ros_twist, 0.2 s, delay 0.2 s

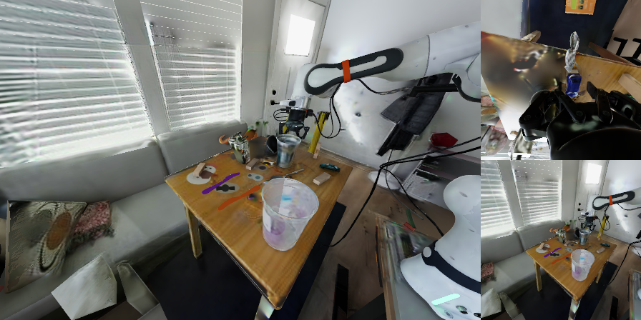R 565 -202 38, -2 26 -97, -100 -6 1, 58. Camera 392 505 371, 47 -70 -54, -83 -56 1

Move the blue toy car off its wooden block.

twist: {linear: {x: 0.000, y: 0.000, z: 0.000}, angular: {x: 0.00, y: 0.00, z: 0.00}}
gripper: {position: 0.058}
